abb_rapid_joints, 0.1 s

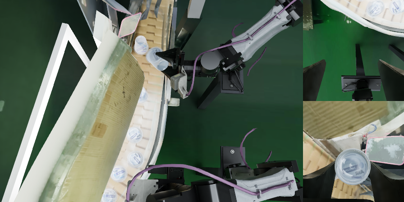R joints 36 54 25 20 37 -51, 312 -152 206, 99 -3 -13, 10 -55 83, 53. L joints 12 86 111 -87 6 10, 281 275 306, 49 0 -87, 1 -100 0, 87. Camera 320 206 1098, 1 -23 -97, -100 -5 0
T_ROB_R: MoveAbsJ [36.2,54.3,24.7,20.0,37.3,-50.9], vmax, fine, tool0;
T_ROB_R: g_MoveTo 53.3;
T_ROB_L: MoveAbsJ [12.0,86.4,111.4,-86.6,5.7,10.4], vmax, fine, tool0;
T_ROB_L: g_MoveTo 87.0;

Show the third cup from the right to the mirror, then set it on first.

T_ROB_R: MoveAbsJ [18.0,57.7,18.6,38.1,12.6,-79.7], vmax, fine, tool0;
T_ROB_R: g_MoveTo 30.1;
